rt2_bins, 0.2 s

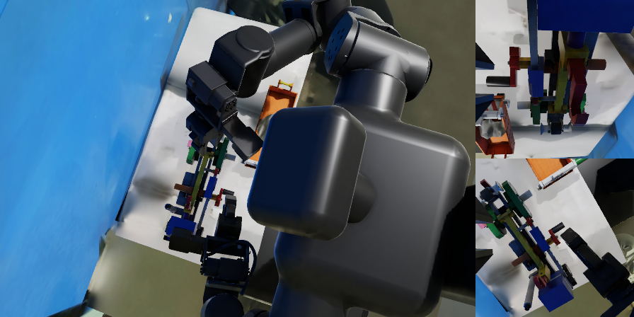R 256 -78 235, 2 29 -96, 49 83 26, 27. L 173 22 88, 20 -69 -70, 3 -71 70, 27. Camera 124 99 1150, 6 -18 -98, -95 -32 0

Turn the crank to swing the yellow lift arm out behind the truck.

0 149 162 132 138 145 116 191 128 128 128 128 128 128 191
